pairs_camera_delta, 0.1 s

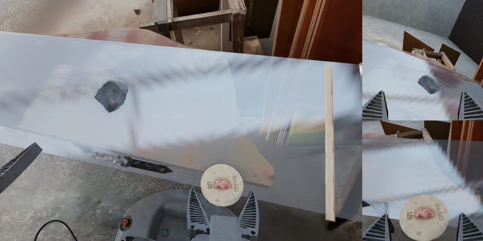R 83 154 489, 15 -39 91, 99 3 -15, 108. L -317 60 447, 25 -64 73, 90 -13 -41, 119. Camera 544, -12 -46 -88

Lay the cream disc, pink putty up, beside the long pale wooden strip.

R: position x=+1 y=-3 z=+5 rotation rx=+0.1 ry=-0.2 rz=+0.0 grip=-1
